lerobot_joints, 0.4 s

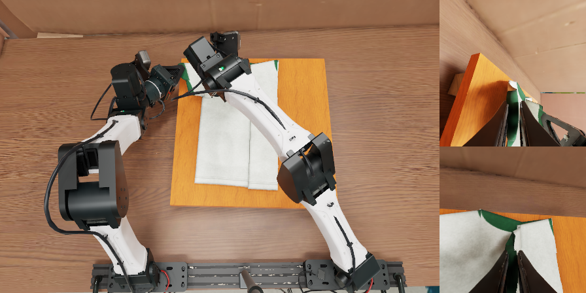R joints 37 145 142 -64 38 29, 523 3 154, 65 -28 -71, -10 -95 29, 12. L joints 2 116 66 25 38 -57, 530 164 142, 73 -59 -33, 7 -42 90, 11. Camera 45 32 888, 33 3 -94, -2 -100 -4
{"right_j1.pos": 36.7, "right_j2.pos": 144.7, "right_j3.pos": 141.6, "right_j4.pos": -64.3, "right_j5.pos": 37.5, "right_j6.pos": 28.6, "right_grip.pos": 12, "left_j1.pos": 2.3, "left_j2.pos": 115.5, "left_j3.pos": 65.6, "left_j4.pos": 24.8, "left_j5.pos": 37.7, "left_j6.pos": -57.1, "left_grip.pos": 12}

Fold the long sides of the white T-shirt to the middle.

{"right_j1.pos": 38.2, "right_j2.pos": 150.9, "right_j3.pos": 147.5, "right_j4.pos": -66.9, "right_j5.pos": 42.1, "right_j6.pos": 29.8, "right_grip.pos": 34, "left_j1.pos": 2.3, "left_j2.pos": 115.5, "left_j3.pos": 65.5, "left_j4.pos": 24.9, "left_j5.pos": 37.7, "left_j6.pos": -56.5, "left_grip.pos": 0}
